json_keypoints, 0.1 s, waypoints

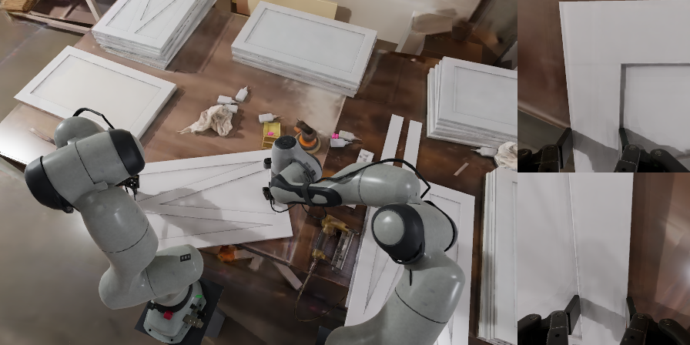R 454 83 28, -12 -7 -99, 48 -88 0, 52. L 268 669 32, -12 -7 -99, 48 -88 0, 52. Camera -43 -15 1203, 44 17 -88, 36 -93 0
{"right": {"points": [468.8, 91.1, 146.6, 437.1, 114.1, 27.6, 471.3, 51.1, 28.0]}, "left": {"points": [282.3, 676.6, 150.7, 285.3, 637.3, 31.9, 250.9, 700.1, 31.8]}}

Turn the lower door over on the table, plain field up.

{"right": {"points": [488.9, 100.6, 188.8, 477.6, 112.5, 68.9, 491.8, 84.8, 68.9]}, "left": {"points": [327.2, 693.0, 201.8, 329.8, 678.1, 81.8, 315.8, 705.5, 82.0]}}
